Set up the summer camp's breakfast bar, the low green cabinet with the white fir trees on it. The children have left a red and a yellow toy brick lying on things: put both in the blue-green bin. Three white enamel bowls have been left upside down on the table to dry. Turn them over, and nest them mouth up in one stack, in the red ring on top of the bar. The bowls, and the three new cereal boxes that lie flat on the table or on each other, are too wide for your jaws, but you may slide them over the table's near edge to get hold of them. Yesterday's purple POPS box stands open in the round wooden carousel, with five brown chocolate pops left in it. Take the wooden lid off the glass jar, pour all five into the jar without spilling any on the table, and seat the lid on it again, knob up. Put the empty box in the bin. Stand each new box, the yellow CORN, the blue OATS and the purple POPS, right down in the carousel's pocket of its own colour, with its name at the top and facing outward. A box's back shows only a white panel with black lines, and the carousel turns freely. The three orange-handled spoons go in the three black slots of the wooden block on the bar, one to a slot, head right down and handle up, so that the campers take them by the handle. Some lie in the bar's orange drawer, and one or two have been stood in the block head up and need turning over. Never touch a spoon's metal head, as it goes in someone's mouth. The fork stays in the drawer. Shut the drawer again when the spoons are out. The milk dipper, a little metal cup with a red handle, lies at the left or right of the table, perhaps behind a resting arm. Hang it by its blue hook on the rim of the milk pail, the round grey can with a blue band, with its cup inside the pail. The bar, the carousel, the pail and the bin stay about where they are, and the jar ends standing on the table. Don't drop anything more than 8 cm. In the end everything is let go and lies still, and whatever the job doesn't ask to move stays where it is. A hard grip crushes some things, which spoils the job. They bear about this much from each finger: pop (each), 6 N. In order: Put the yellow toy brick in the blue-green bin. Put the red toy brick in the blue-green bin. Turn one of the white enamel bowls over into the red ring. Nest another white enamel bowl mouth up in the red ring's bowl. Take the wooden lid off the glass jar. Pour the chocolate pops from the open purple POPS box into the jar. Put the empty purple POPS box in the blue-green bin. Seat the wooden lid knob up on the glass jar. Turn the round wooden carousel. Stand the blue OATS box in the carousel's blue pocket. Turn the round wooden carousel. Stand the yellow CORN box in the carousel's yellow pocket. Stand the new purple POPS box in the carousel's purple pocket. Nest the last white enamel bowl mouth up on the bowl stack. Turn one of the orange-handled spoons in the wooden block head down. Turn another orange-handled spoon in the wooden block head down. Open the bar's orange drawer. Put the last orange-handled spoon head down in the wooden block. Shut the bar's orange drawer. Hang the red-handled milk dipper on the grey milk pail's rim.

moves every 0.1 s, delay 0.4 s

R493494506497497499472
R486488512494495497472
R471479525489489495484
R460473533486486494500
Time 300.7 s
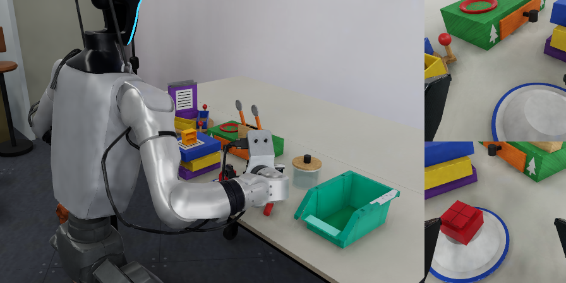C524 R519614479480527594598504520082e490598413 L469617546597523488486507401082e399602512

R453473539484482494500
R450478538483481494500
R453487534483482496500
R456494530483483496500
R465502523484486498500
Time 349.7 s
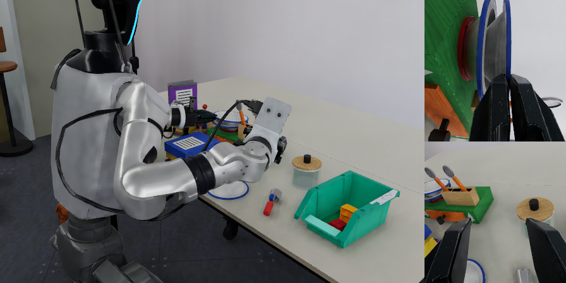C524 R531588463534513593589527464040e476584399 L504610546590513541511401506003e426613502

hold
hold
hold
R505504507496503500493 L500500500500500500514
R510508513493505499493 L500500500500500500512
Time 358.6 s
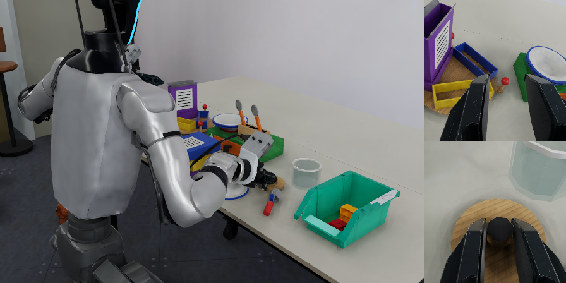C524 R536627490567547558565501424030e493602420 L465589557583529547554472421040e392590517

hold
L500505510502501502500
L499509519504503504500
R494492495 L498520537508505509500
R489484491 L497529548510507512500
R486477488 L496536555512507513500
R486475489 L495541555511507514500
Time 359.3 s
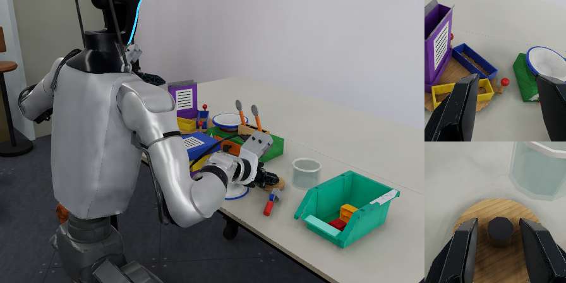C524 R536627489567547558565501424030e492601418 L466590561584529545552476418041e393590520

R491483493 L496536543509505512500
R496490498 L495531532506504510500
R499496500 L496518516503502506500
L497508508502501503500
hold
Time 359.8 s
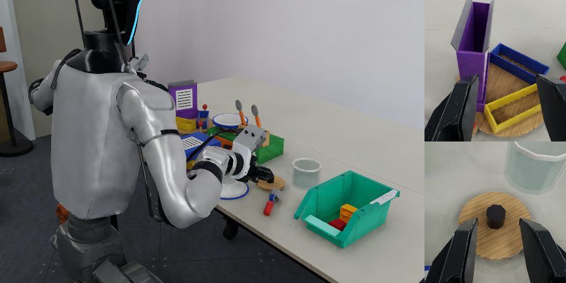C524 R531620485567547558565500424030e491599415 L466603581584536541546495411041e398588526

L500497501
L501497501
L501497501
L501497501
L500498500
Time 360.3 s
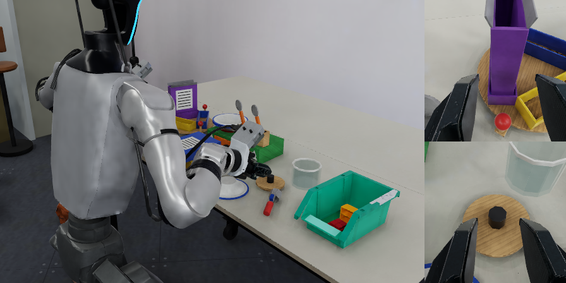C524 R531619485567546558565501424030e491599414 L464608584583539540545498411041e401588528

L500498500
hold
hold
hold
hold
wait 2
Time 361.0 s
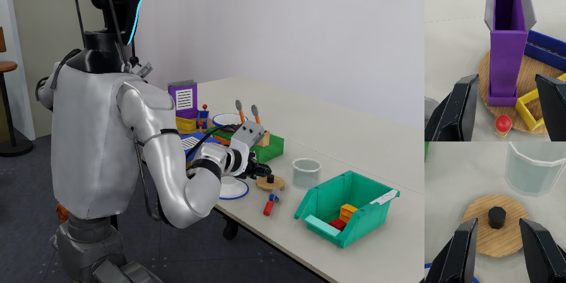C524 R531619485567547558565501424030e491599414 L465608584583539540544499410041e402588529

L510504505
L521507511501501500500
L527514514
L526520513500500502500
L515516507
L506512502
L501507499
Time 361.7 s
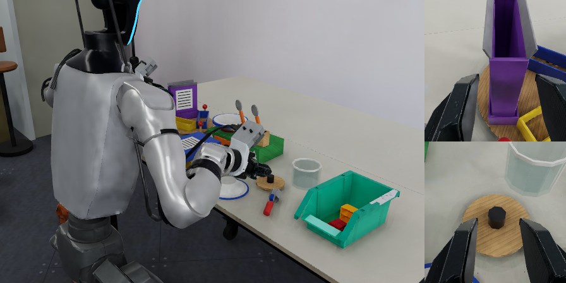C524 R531619485567547558565501424030e491599414 L472608588584536541544500410041e406589531

L502504498
L502503498
L503502498
L502501499
hold
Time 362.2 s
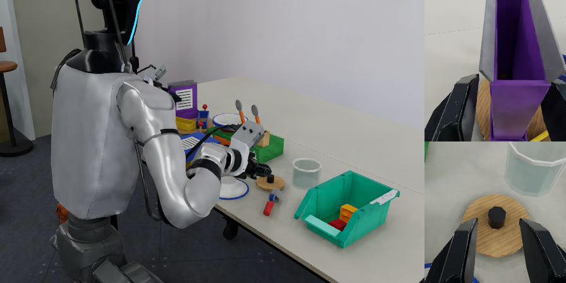C524 R531619485567547558565501424030e491599414 L474611590583538541544501410041e411590533

hold
hold
hold
L501500500500501500460
L501500500500501500460
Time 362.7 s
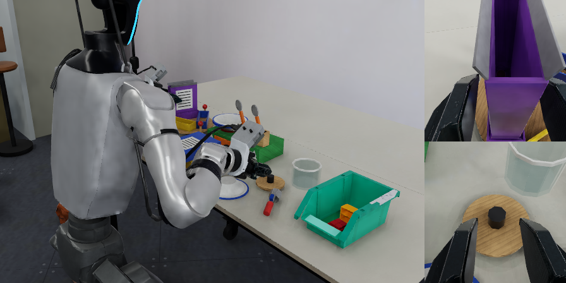C524 R531619485567547558565501424030e491599414 L475611590583538541544501410041e411590533

L500500500500500500473
L500501500500500501477
L500500499500500500476
L500500499500500500476
hold
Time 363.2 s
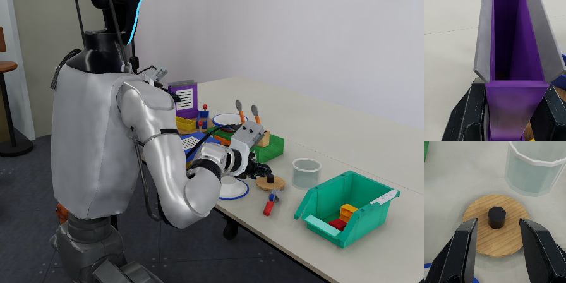C524 R531619485567547558565501424030e491599414 L475611590584538540543501410024e411590533

hold
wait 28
R500500500500500500512 L500489500
R500500500500500500512 L500477500
R500500500500500500507 L501468498
L502464497500502499490
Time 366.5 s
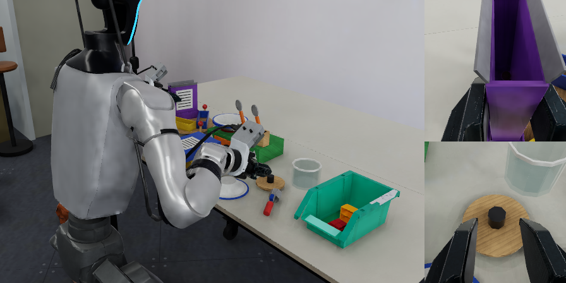C524 R531619485567547558565501424030e491599414 L475611589583538540543501410024e411589533

L506472487497507496490
L508479478496512494490
R496497503505495501500 L512485459491521491490
R492494505510490501500 L513486446488527489490
R486488507518483501500 L516484433485533486490
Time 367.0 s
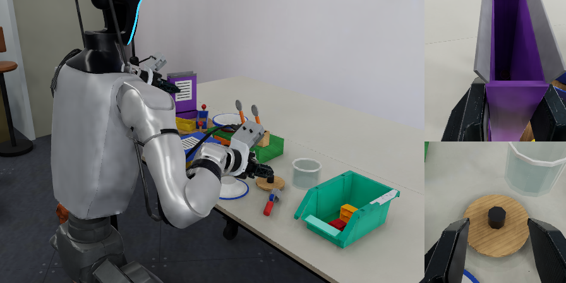C524 R531619485567547558565501424042e490598413 L475601587585539535539498408024e409586534

R483482510524478501500 L517483427483536485490
R479477511528474502500 L517481424483537484490
R478474511530473502500 L516484423482537485490
R474474509531471504500 L515485422482537485490
R472474508531469505500 L514485422482536486490
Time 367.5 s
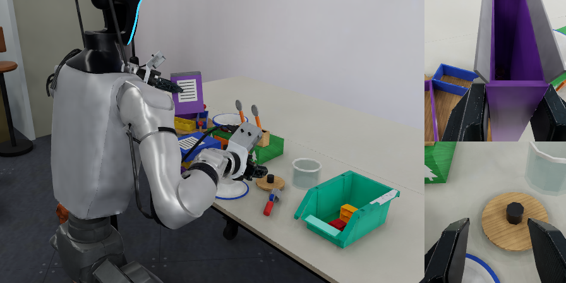C524 R524616487549535580579519442042e487596410 L481596561596525488495473404024e408587533

R470473506531468508500 L512487424483535488490
R467472506531466509500 L510487426484534489490
R465473504529466511500 L507490441488527491490
R467475502526467512500 L504493455491520494490
R473480500520473510500 L502496475495511496490
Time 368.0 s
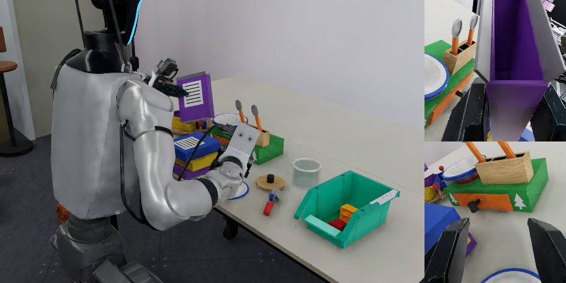C524 R514606492510498599592538491042e485596409 L488590531581498442446458427024e413591532

R479486500514479509500 L500497487497506498490
R488493499507488506500 L500497495499503499490
R495497500503495504500 L500497496
L500497497
L500498497
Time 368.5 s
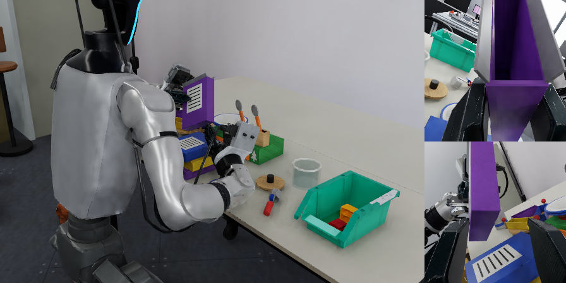C524 R501595493469462587578543546042e489601416 L490587514563483424427455449024e420596531

L500498498
L500498498
hold
hold
hold
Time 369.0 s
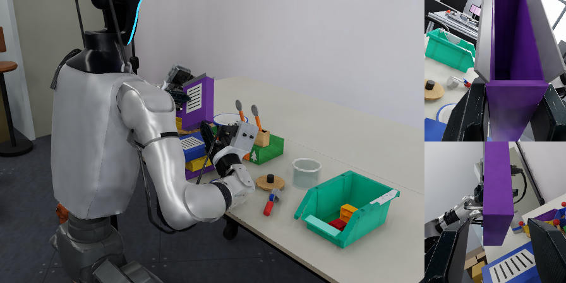C524 R500594493467459585575543550042e490602417 L490587513562483423426455450024e420596531

hold
R496497507
R493493514
R490490520
R488489523
R488490522
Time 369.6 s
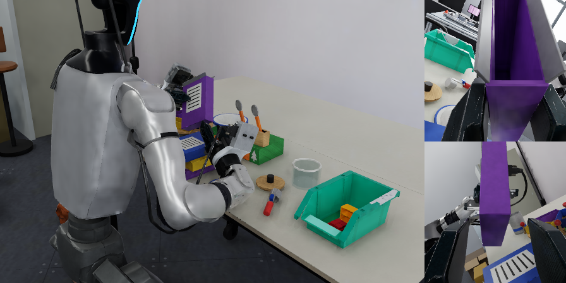C524 R499594494467458585574544550042e490602418 L490587513561482423425455451024e420596531

R489491520498500500500
R493496512
R495499506
R498500502
R498499501
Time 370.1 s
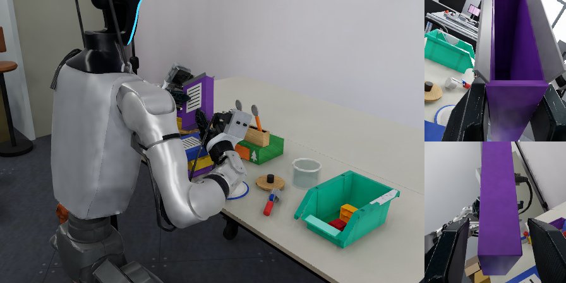C524 R496589503468458585574545550042e491604422 L490587513561482423425455451024e420596531

hold
hold
hold
hold
hold
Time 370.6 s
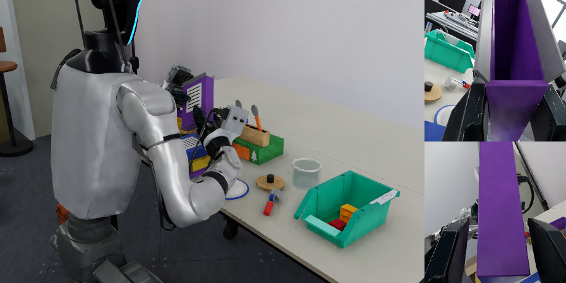C524 R495588504468458585573546550042e491605423 L490587513561482423425455451024e420596531

R500500500500500500460
R500500500500500500460
R500500500500500500473
R500501500500500500477
R500501500500500500477
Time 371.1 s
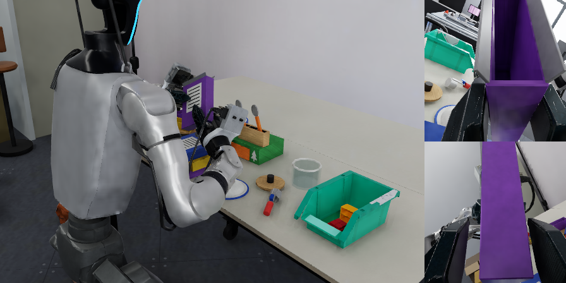C524 R495588504468459585574545550027e491605423 L490587513561482423425455451024e420596531

R500501500500500500477
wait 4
L500500501500500500518
L500500501500500500518
L500501501500500500516
R501498499
R501498499
R501498499
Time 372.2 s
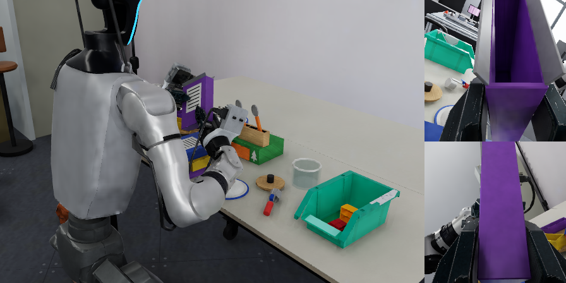C524 R494589504467459585574545550024e491605423 L490586513561482423425456451039e420596531

R501498499
hold
hold
L492503509
L484505519
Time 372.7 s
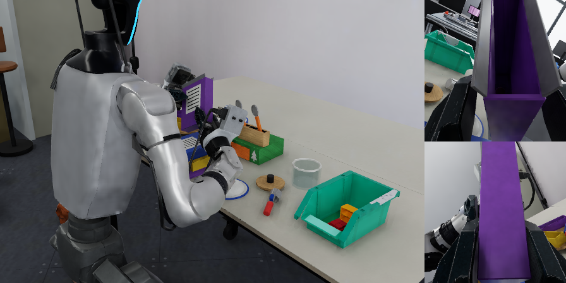C524 R494589504467459585574545550024e491605423 L490586513561482423425456451041e420596531

L480504528502496500500
L480502532505492500500
R508503492499506498490 L485499528507488501500
R517506484499511497490 L490497524508487501500
R534511469498522492490 L488494530513479502500
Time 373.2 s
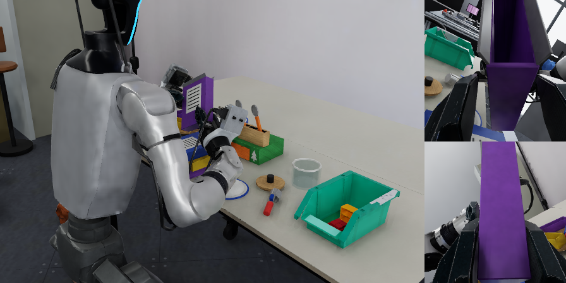C524 R495589504467459585574545550024e491604422 L486588518562482423426455451041e417595532

R546513459497529488490 L485492539517472503500
R555516451495534485490 L480493547521465504500
R558515448495536483490 L480491551524462504500
R560514447493536481490 L480489552526461505500
R560514447492535480490 L480489551526463505500
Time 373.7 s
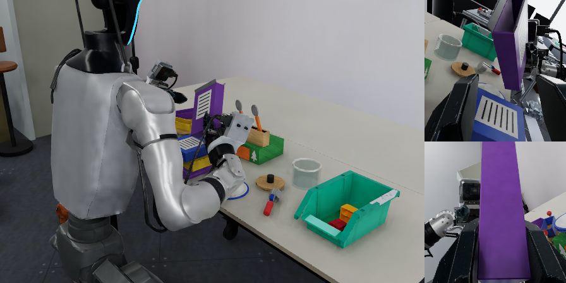C524 R504592495485463592585543531024e487603417 L479591531580498441445459427041e407590530

R550512456492529483490 L484490542522470504500
R540510464492524486490 L487492533517477503500
R530508474491517489490 L493494519510487502500
R527507478491515491490 L496496509505494501500
R525509484485512496490 L498497504503498501500
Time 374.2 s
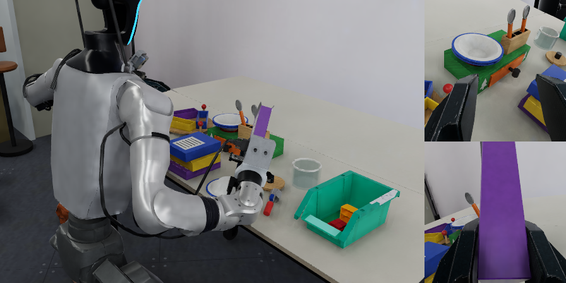C524 R530598472527469591596518478024e480600411 L469591553598520497500486401041e393584524

R524510489480511499490 L498499502
R518512498475506505490 L498500502
R513511505473504509490 L498499502
R509509508475502511490 L499500502
R507509508477502511490
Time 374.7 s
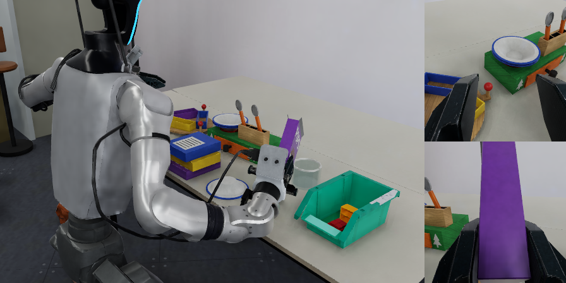C524 R541602465541485590591503459024e482596409 L468590557598521505507492401041e392584522

R506505503487502507490
R504503499494502503490
R505501496499503501490
R505500496
R504500496
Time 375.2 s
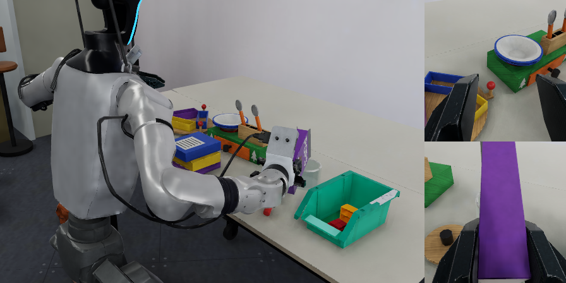C524 R543605468541519589591501458024e487587403 L468589557597522506508493401041e391584522

R504499496
R503499497
R502500498
hold
hold
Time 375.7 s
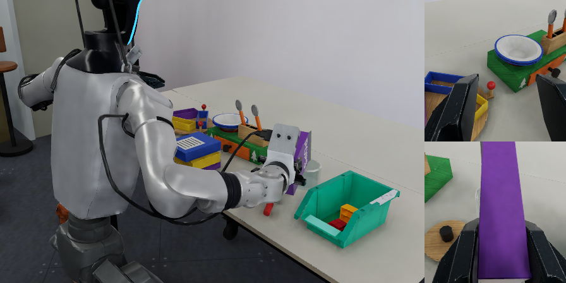C524 R543605468542519589590501457024e487585403 L468589557597522506508493401041e391584522

hold
R502497502495500502490
R503493505490500504490
R503491508487499507490
R503490508488500507490
R503491506490501506490
R502493505492501505490
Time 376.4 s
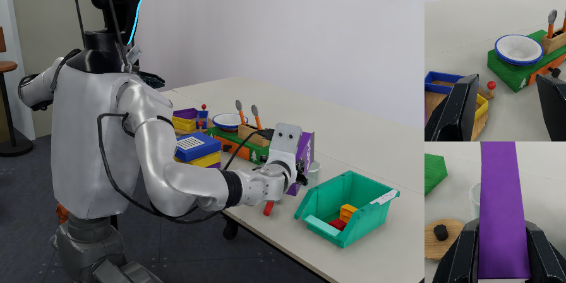C524 R545604468542528586590500456024e489582403 L468589557597522506508493401041e391584522

R503493505493500504490
R503494504492500504490
R503493504492500504490
R504492505493501504490
R504492505493501504490
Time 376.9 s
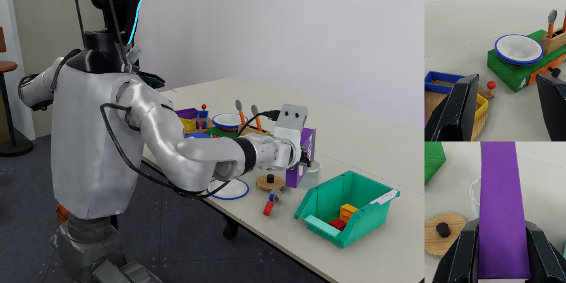C524 R546601471539543581590501456024e495573403 L468590557597522506508493401041e391584522

R505493504493501504490
R505493503492501504490
R506493503493502504490
R506492505492502504490
R507491506491502504490
